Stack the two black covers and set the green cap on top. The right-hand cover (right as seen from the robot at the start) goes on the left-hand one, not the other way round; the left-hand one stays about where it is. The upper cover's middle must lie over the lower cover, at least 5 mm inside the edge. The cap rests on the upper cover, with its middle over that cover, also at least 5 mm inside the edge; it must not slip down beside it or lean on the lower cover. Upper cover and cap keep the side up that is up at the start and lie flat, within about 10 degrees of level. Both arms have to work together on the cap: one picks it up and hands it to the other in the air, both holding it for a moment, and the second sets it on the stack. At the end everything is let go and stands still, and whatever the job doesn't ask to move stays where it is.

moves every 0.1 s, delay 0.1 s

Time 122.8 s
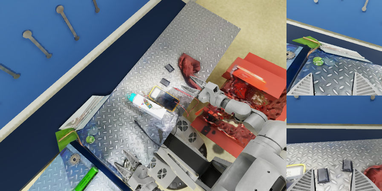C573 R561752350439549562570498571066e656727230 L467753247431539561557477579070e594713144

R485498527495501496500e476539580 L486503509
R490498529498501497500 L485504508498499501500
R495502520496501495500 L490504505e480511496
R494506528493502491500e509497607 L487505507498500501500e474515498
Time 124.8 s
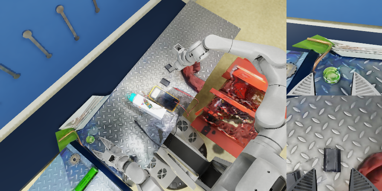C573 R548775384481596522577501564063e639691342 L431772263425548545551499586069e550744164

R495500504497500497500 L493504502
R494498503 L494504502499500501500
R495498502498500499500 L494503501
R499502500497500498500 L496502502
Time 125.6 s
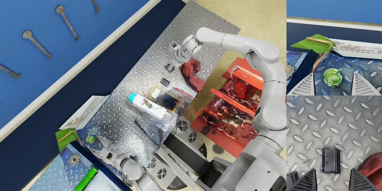C573 R547777386488598515577500563063e629686346 L427776265424548544550501586069e546744166

R498499499
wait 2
R497507501 L492506504
R495514503 L486513508
R495522504 L481517511
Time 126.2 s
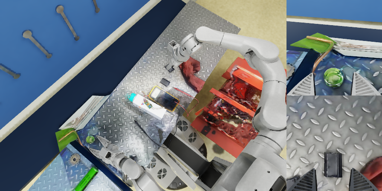C573 R545778387487598515577501563063e628686346 L425778266424549543550501586069e544745167

R495525504499501499500e488502501 L479518512
R497522503e491499501 L482515510
R493510507 L486512508
R496507504 L493508505
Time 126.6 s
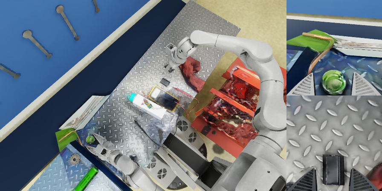C573 R544787388488598514578501563063e624688346 L418785269424549543550501586069e539745170

R500507501 L498505503
R501506501 L500503502
R501505501 L500502501
R501503501500500500466e501495501 L500501501500500501467
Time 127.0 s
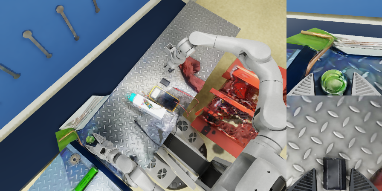C573 R543789388488598514578501563063e624688346 L417788270424548543550501587069e538745171

R502502501500500500466e501494501 L500500501500500501467
R500500500500500500484 L500500500500500500486
R500500500500500500490 L500500500500500500489
R503501500500500499490 L500500500500500500489
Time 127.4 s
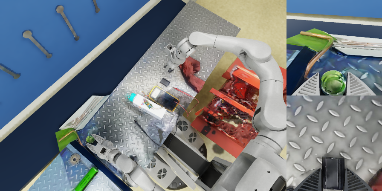C573 R543789388487598513578502563040e624687347 L417787271424548544550501586048e538745171

R502501500500500499490 L500500500500500500489
R502501500
R501500500
hold
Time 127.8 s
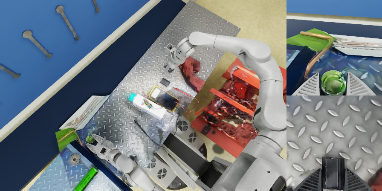C573 R543789388488598514578501563040e623687347 L417787271424548544550501586048e538745171

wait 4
R500490500 L506488503500502500490
R500480500 L512475507500505500490
R498480494501498501490 L516469510500506500490
R495484488501496501490 L516468509500506500490
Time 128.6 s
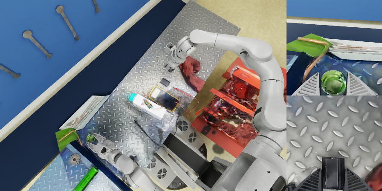C573 R544785387488598513577501564040e624685347 L419781272425547546554502584048e538745170

R493486485500496501490 L517468509500506500490
R494489491e502487502 L511479506500504500490
R493495487501496501490e502488502 L511478508501504500490
R486493482502493502490 L515473510501506499490
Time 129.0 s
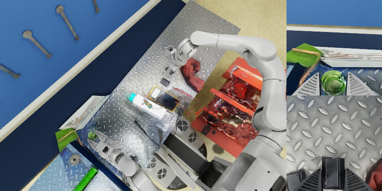C573 R543782380488599512574501568040e626683347 L425770275428548551559502581048e536745169

R487498476501492501490 L517468511500507500490
R493501485501495500490 L511478507500505500490
R494501485501496500490 L516483510500506500490
R493502482501495500490e500493501 L522485513500508500490
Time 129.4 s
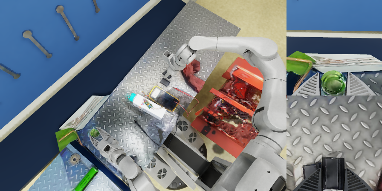C573 R539781372486598512567501574040e626681347 L431761279433548557565502576048e533744170

R493502481500494500490e499491501 L522486515501509500490
R488495488501495502490 L518489512500507500490
R492497493501497502490 L512493506500504500490
R496502495 L512496507500504500490e492496491
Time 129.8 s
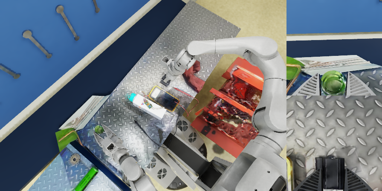C573 R537782364486598510561501579040e626679348 L438756283438548563572502569048e531744168

R497503497501499500490 L513499508500505499490e492495488
R498504496e498492501 L507499504500503501490
R498503497e499490501 L506499503500502501490
R491495502501499502490 L507499504500502500490
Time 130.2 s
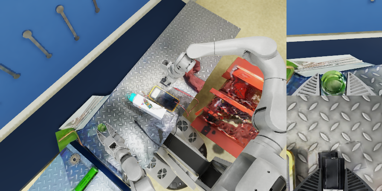C573 R538784362487599510560500580040e625678348 L442755285442548566575502566048e529742165

R494498500 L506499504500502500490
R498501499 L507500505500503499490e494495492
R498502499501499501490 L508500505501503499490e493494490
R498502499e499492501 L502499501
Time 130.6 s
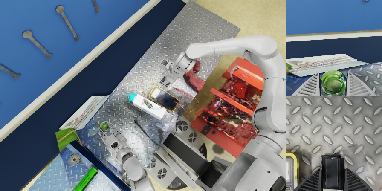C573 R536783361485598510559500581040e625677348 L445755287444548568578501563048e528741164

R499502499e498491501 L502500501500501500490
R491494504 L502500502
R495497502 L502500501
R497499501
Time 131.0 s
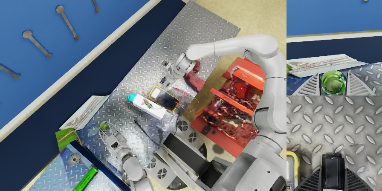C573 R536784361485598511559500581040e625675348 L445755287444548568578502563048e527741162

R498499501
R498500502
hold
hold
hold
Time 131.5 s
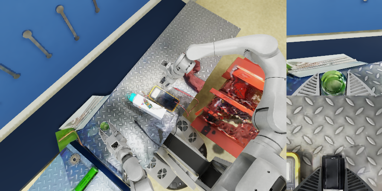C573 R536783361485598511559500581040e625675348 L446755287445548568578501562048e526740162

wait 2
R499502500 L510499506500504500490
R498503501 L521499512500508500490
R498504500 L528499516500510501490
R499503499 L532500518500512501490
R500503499 L528501516500510500490e485489487
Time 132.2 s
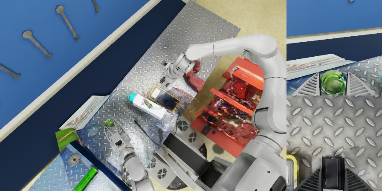C573 R535784362485598511559500581040e624675348 L454755292453547574585502553048e524738159

R500503499e497493501 L528501516499510500490e483488489
R500502499e497492501 L528501515499511501490
R500500500 L500500500500500500490
R500500500 L500500500500500500490
